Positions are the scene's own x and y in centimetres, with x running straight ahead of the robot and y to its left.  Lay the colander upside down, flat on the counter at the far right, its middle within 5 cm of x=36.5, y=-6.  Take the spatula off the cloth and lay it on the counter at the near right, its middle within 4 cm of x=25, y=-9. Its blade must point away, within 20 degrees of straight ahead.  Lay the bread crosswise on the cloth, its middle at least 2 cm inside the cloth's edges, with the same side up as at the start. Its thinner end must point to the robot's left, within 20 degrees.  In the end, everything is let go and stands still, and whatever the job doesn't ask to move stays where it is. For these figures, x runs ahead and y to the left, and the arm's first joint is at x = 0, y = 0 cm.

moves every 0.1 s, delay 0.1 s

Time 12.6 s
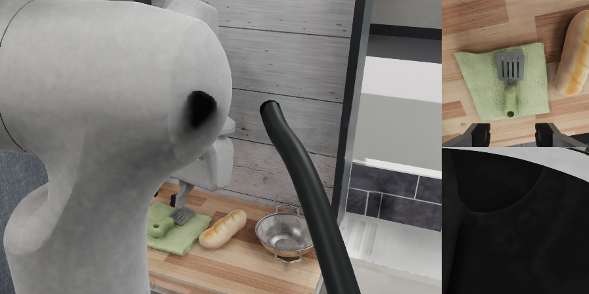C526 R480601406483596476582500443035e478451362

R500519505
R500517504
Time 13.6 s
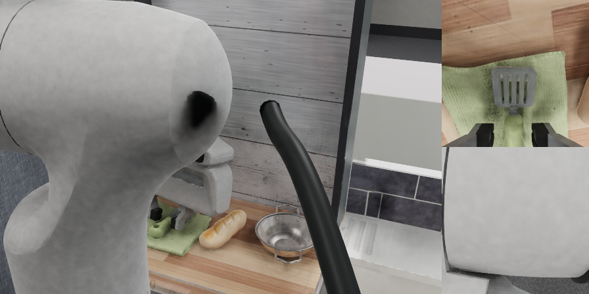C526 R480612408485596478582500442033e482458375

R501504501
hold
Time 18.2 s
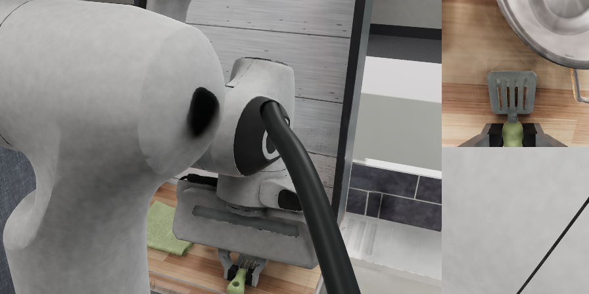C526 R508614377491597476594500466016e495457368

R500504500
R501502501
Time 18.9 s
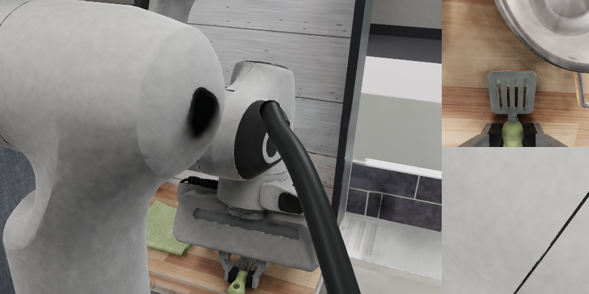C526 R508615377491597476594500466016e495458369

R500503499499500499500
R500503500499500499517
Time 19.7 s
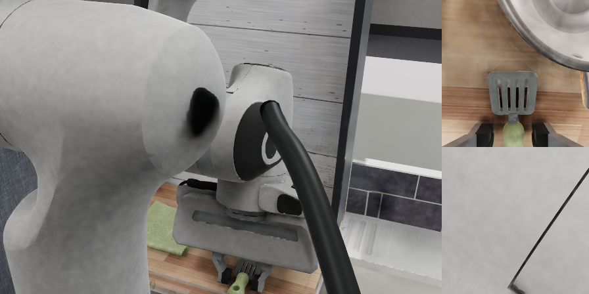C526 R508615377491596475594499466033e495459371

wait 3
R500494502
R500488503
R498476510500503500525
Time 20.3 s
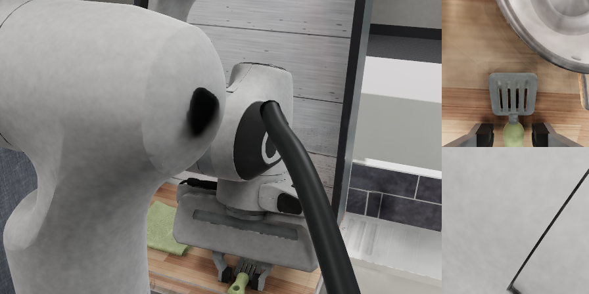C526 R508614378492597475594499466033e494458369

R496469516500506500525
R492474525501509500515
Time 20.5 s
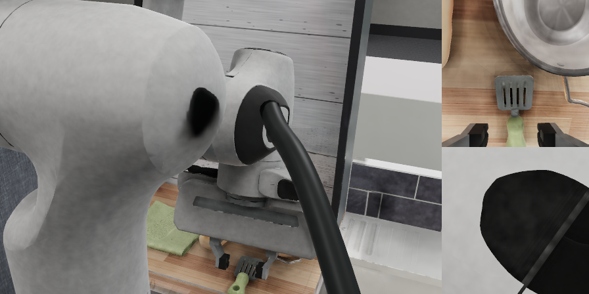C526 R508609380491597476593499463051e491454364

R490483529502511500500
R490490528502510499500
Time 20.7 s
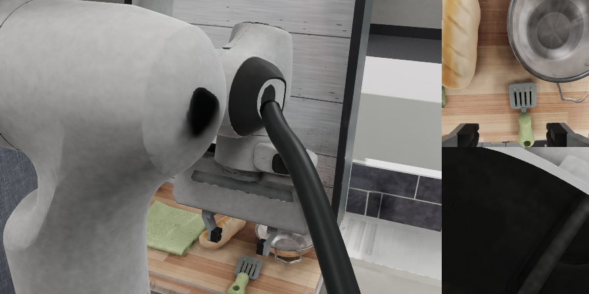C526 R507604386490597478590499456059e487451358

R492493526502509499500
R494495522502507499500
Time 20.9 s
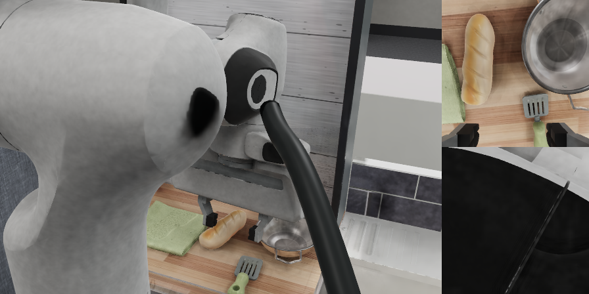C526 R505603392489597480587499450059e486451358

R495498519502506500500
R496499515501505499500
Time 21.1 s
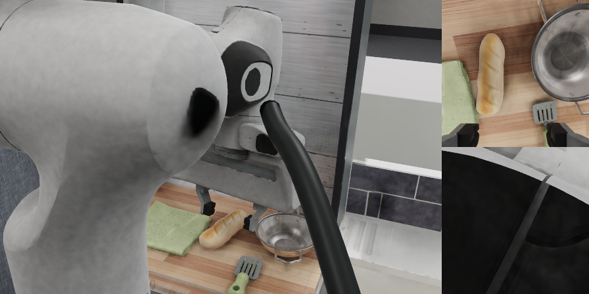C526 R504602396489598483584500446059e485450359

R496499512501504499500
R497500508
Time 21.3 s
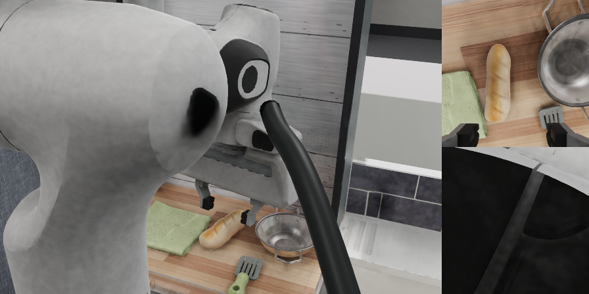C526 R503601399489598484582500443059e484451359

R498501507501502500500
R499501507501503500500
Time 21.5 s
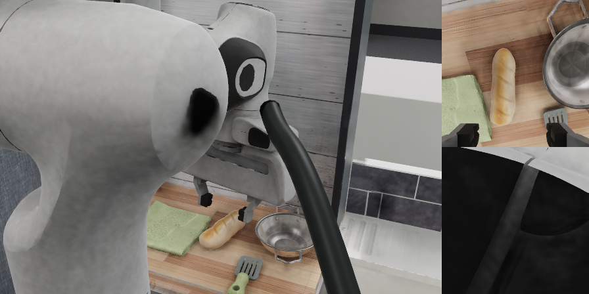C526 R503601401489598485581500442059e484451360

R498501508
R498501507500502499500
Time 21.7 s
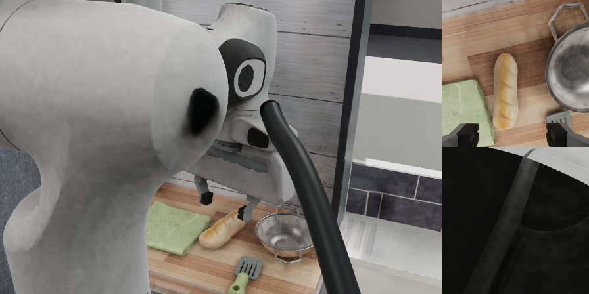C526 R503602402489598486580500441059e484451361

R498502507
R499501505
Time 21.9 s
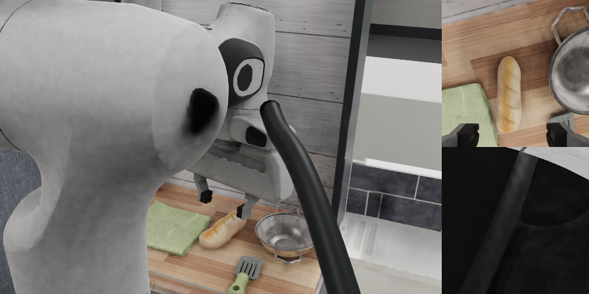C526 R502602404489598486580500440059e484452362

hold
hold
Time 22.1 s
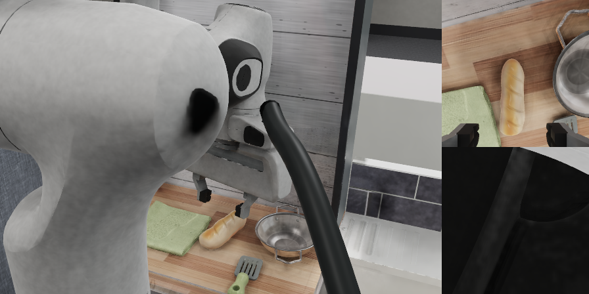C526 R502602405490598486580500439059e484452363

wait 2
R500504499500501500495
R500509500501501500495
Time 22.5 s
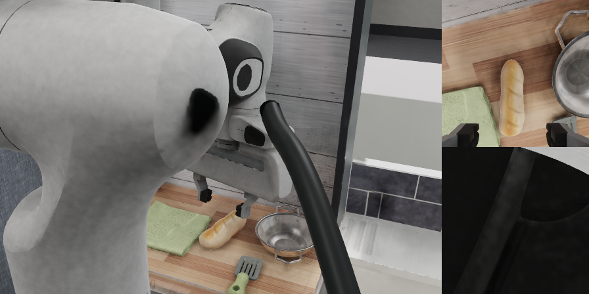C526 R502602405490598486579500439056e485452363

R500516501501501500494
R500517502
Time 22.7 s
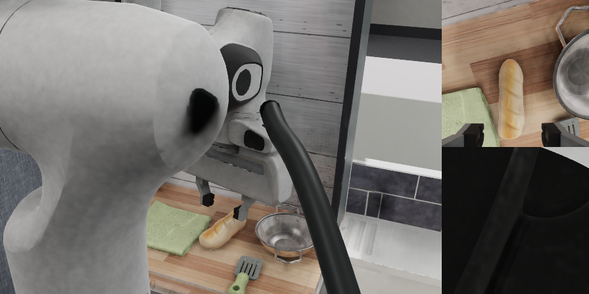C526 R502604404490599486579500439050e486453365

R501515502
R501508502
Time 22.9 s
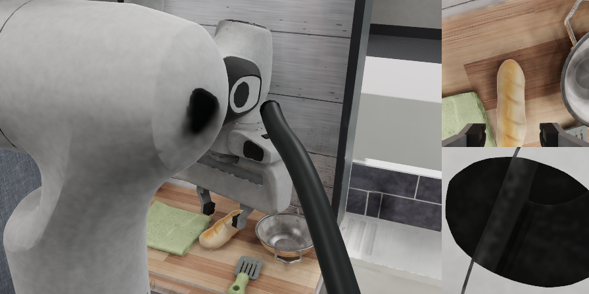C526 R502608405490598486579500438046e487455369

R500506501
R499506502
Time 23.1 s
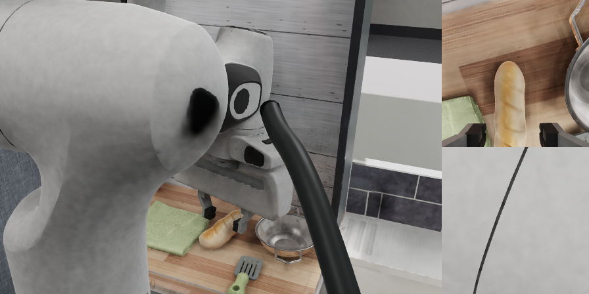C526 R502610405490599486579500438046e488457371

R500508501
R501509501
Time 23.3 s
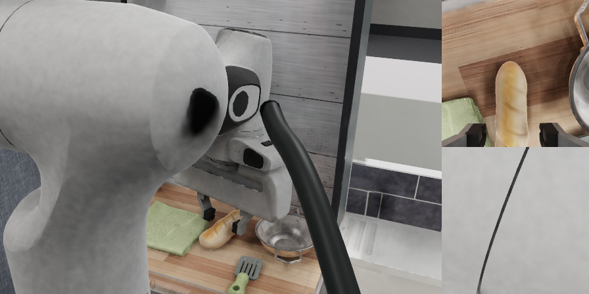C526 R502611405490599486579500438046e489458372

R501506501
R500505502
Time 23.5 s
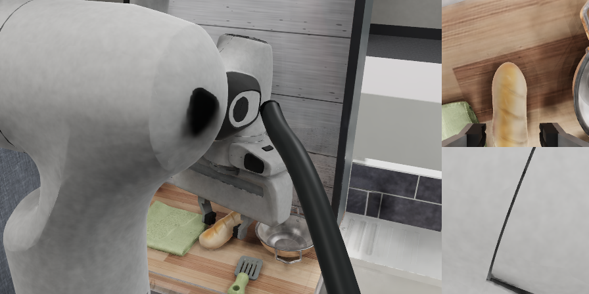C526 R503613405490599486579500438046e490459374

R499505502
R500504501
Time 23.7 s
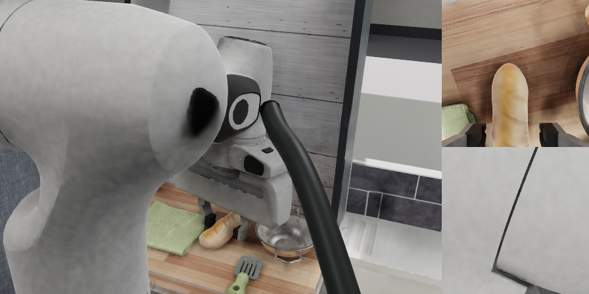C526 R502613405490599486579500438046e490459375

hold
hold
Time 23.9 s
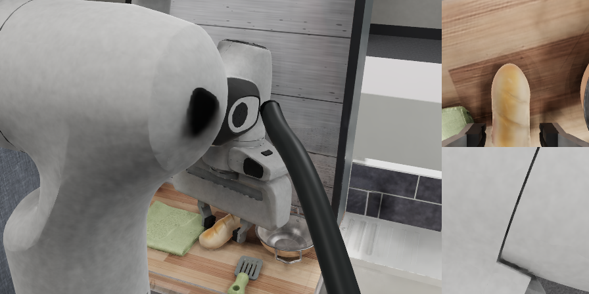C526 R502614405490599486579500438046e490460375

hold
hold
R500499501500501500495
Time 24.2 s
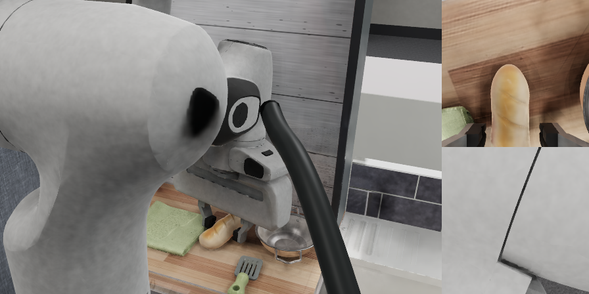C526 R502614405490599486579500438046e490460375

R500499500500501500495
R500500500500500500494
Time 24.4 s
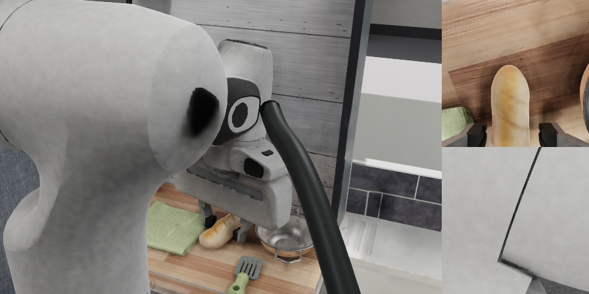C526 R503614405490599487578500438041e490460375

R499500500500500500494
R500500500500500500495
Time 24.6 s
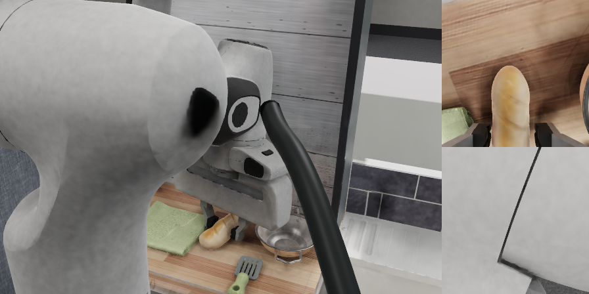C526 R503614405490599487578500438037e490460375

R500500500500500500494
R500500500500500500494
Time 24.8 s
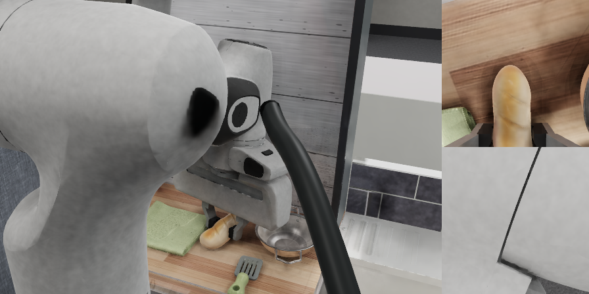C526 R502614405490599487579500438030e490460375

R500500500500500500495
R500500500500500500494
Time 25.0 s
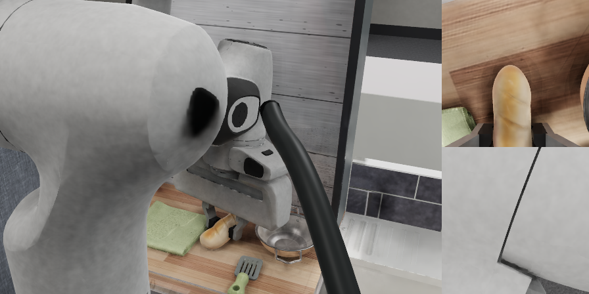C526 R502614405490599487578500438029e490460375

R500500500500500500494
R500500500500500500495
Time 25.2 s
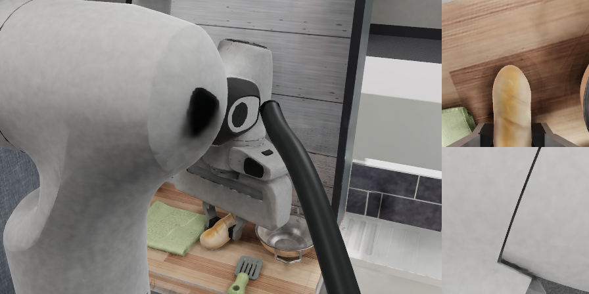C526 R502614405490599487578500438028e490460375

R500500500500500500495
R500500500500500500507
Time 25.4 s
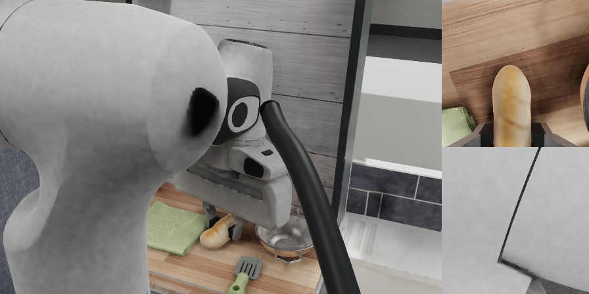C526 R502614405490599487578500438027e490460375

hold
hold
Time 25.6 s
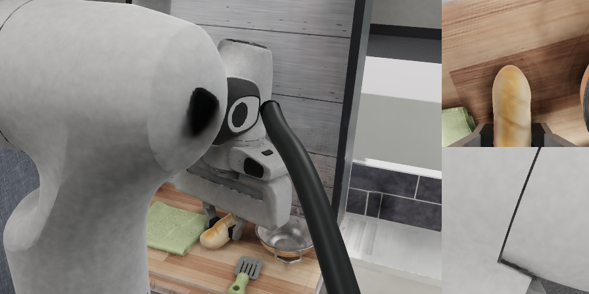C526 R502614405490599487578500438027e490460375

hold
R498495499500498500500
R497490499500497500500
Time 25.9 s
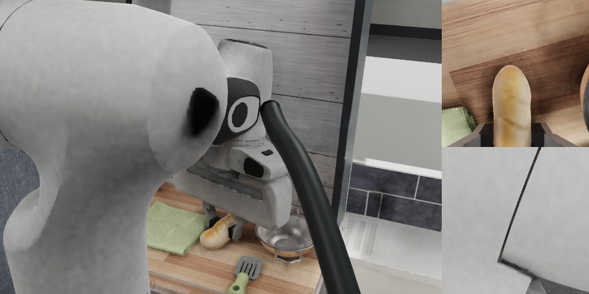C526 R502614405490599487579500438027e490460375

R493483499500491500500
R491480500500486500500
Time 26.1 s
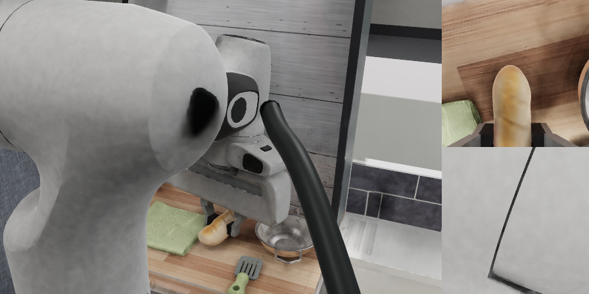C526 R501612405490599486581500442027e489458373

R488485500500480500500
R488491500500475501500
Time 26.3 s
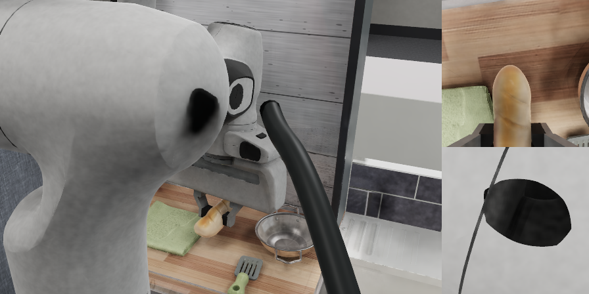C526 R499608405491599485588501453027e486455369

R488498499500473501500
R488499500500473501500
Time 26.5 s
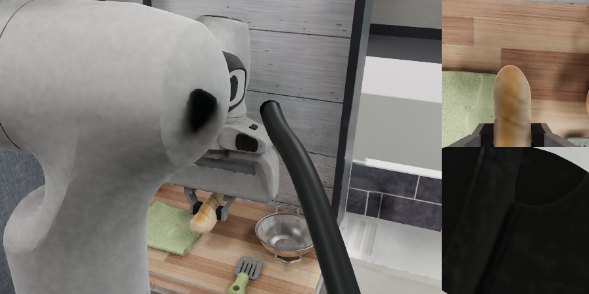C526 R496606405494598484596502471027e484454367

R487498501500473500500
R486498502500473500500
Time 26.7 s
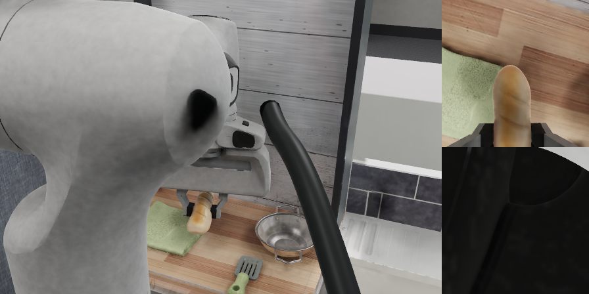C526 R493606405496598483600502492027e483454367

R487498501500472501500
R488498500500472501500
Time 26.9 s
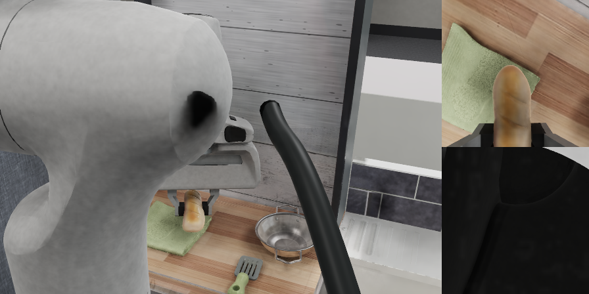C526 R490606406499598483599503513027e482454367

R489498501500473501500
R487498501500473500500
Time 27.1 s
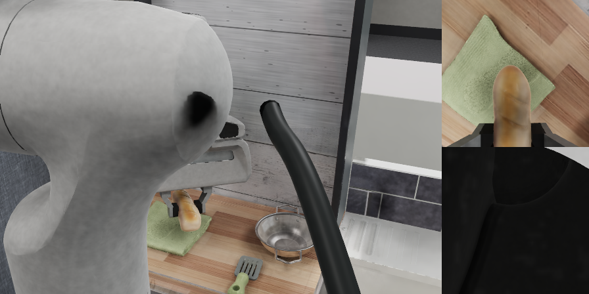C526 R488605406502598483594504534027e481453367

R487499501499472500500
R487499501499472500500
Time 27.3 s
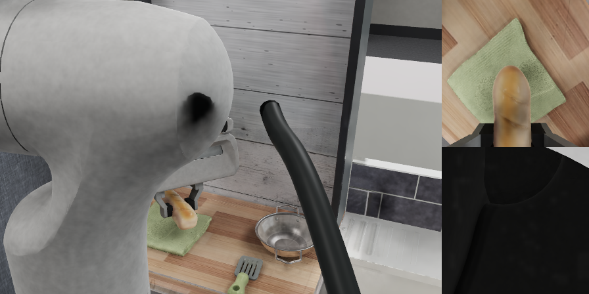C526 R485605406505598483585505553027e480453367

R490503502500473500500
R491507503500473500500
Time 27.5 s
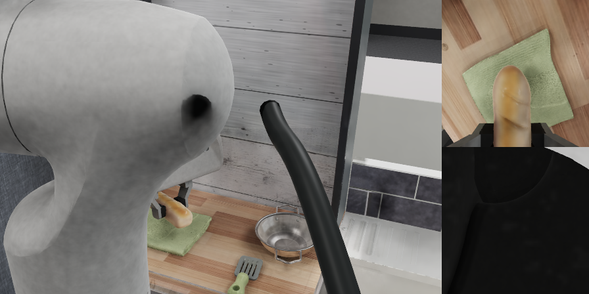C526 R482605406508598484572505570027e479453367

R493512502500477500500
R494514503500482500500
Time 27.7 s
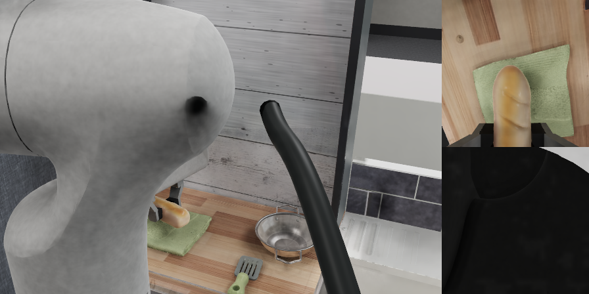C526 R480607407511598486557506582027e478454369

R498512503501490500500
R499511502501497500500
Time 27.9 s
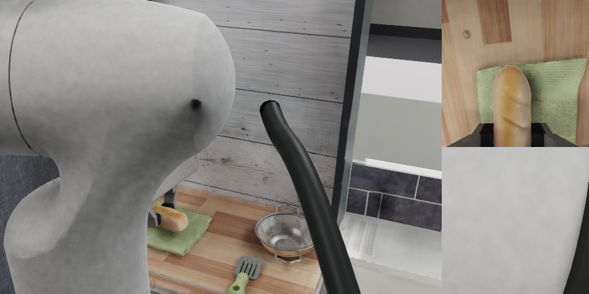C526 R479609407513598487547506588027e478456372

R500508501
R500506501
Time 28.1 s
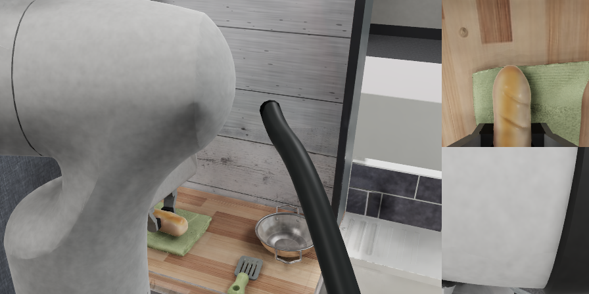C526 R479611407513598488546505589027e477457375

R500502501
hold
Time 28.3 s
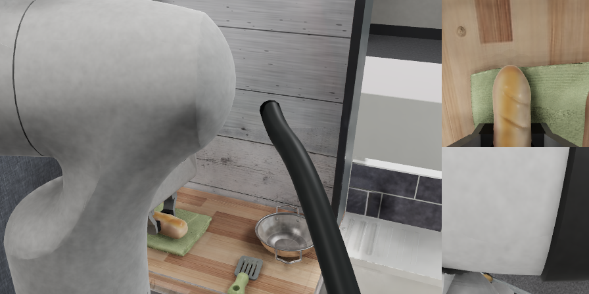C526 R478612407513598488546505589027e477458376

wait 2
R500501501
R500502501
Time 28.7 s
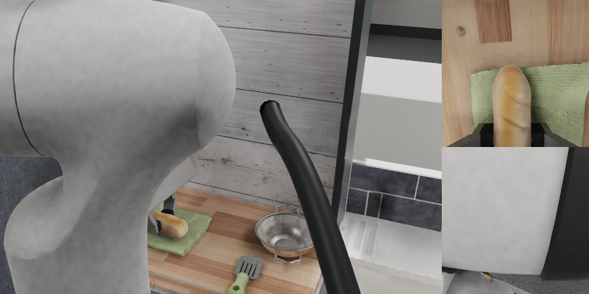C526 R478612407513598488545505589027e477458376

R500502501500499500519
R500501501499499500519
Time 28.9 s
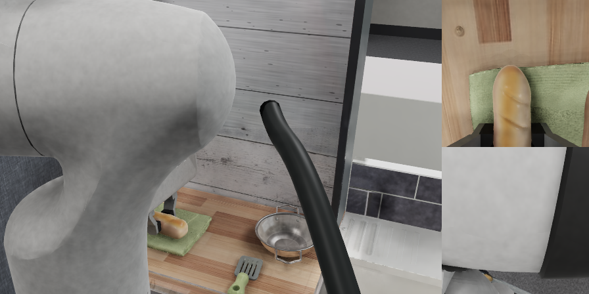C526 R478612407513598488545505589030e477458376

R500500500500500500512
hold
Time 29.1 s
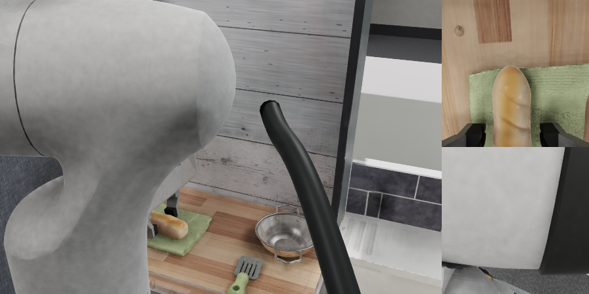C526 R478612407513598488545505589047e477459377

hold
hold
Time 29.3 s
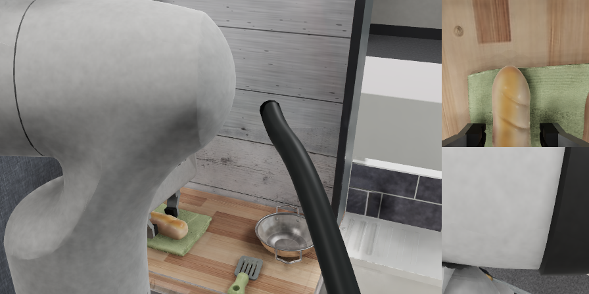C526 R479612407513598488545505589046e477459377

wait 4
R500494500
R500488500500501500500
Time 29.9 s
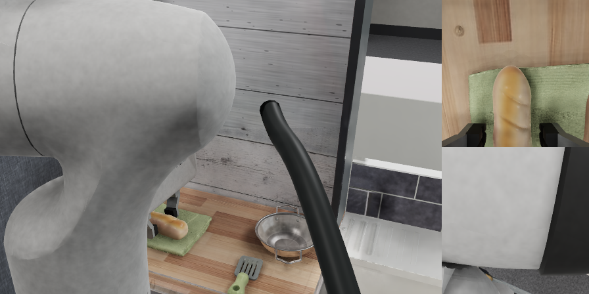C526 R478612407513598488545505589046e477458376

R506479497500507500508
R512475494500511500508
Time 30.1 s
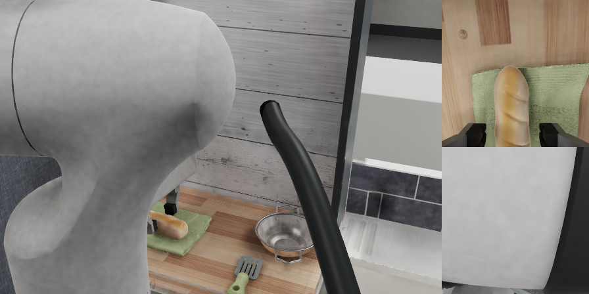C526 R479609407513598488547505588047e478456372

R523481488500518500506
R530488484500524500500
